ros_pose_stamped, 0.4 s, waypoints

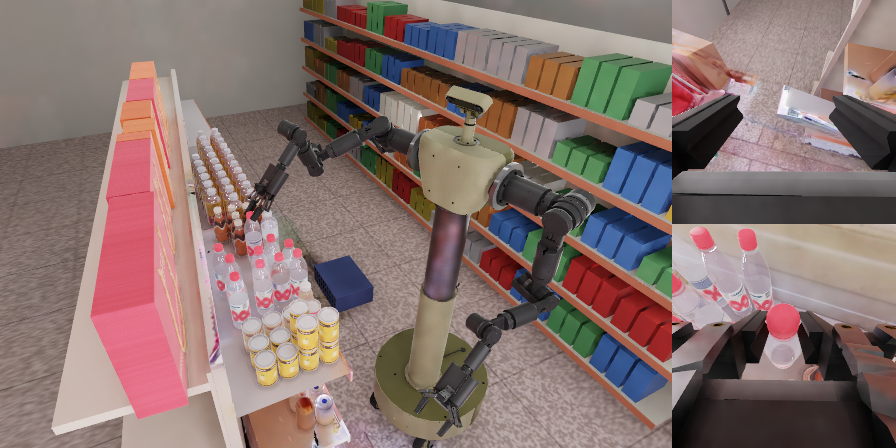R 694 -426 242, 70 3 -72, 5 -100 1, 29. L 591 398 -146, 73 -2 -68, 1 -100 3, 78. Base. Camera 1262 793 1096, -51 -65 -56, -78 62 0
right_pose: {position: {x: 0.6942, y: -0.4258, z: 0.2423}, orientation: {x: -0.926, y: -0.023, z: -0.377, w: 0.004}}
right_gripper: {position: 0.0286}
left_pose: {position: {x: 0.5906, y: 0.3981, z: -0.1464}, orientation: {x: 0.916, y: 0.012, z: 0.401, w: 0.014}}
left_gripper: {position: 0.0776}
base: {forward: 0.0000, left: 0.0000, turn_left: 0.000}

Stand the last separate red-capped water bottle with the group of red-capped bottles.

right_pose: {position: {x: 0.7612, y: -0.3583, z: 0.2423}, orientation: {x: -0.926, y: -0.022, z: -0.378, w: 0.005}}
right_gripper: {position: 0.0121}
left_pose: {position: {x: 0.5907, y: 0.3981, z: -0.1462}, orientation: {x: 0.916, y: 0.012, z: 0.401, w: 0.014}}
